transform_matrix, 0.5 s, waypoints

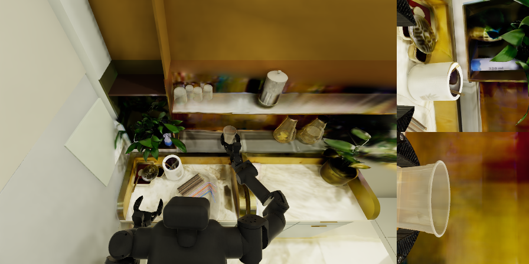R 703 -265 252, 100 8 0, 8 -100 0, 83. L 273 232 196, 96 -14 -24, -15 -99 -3, 105. Camera -99 -36 1255, 63 -1 -77, -1 -100 0
right matrix: -0.001 0.081 0.997 0.703 -0.001 -0.997 0.081 -0.265 1.000 -0.001 0.001 0.252; gripper: 0.083
left matrix: 0.232 -0.150 0.961 0.273 -0.065 -0.988 -0.139 0.232 0.971 -0.031 -0.239 0.196; gripper: 0.105

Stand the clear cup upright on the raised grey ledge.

right matrix: -0.003 0.082 0.997 0.704 -0.001 -0.997 0.082 -0.264 1.000 -0.001 0.003 0.253; gripper: 0.105
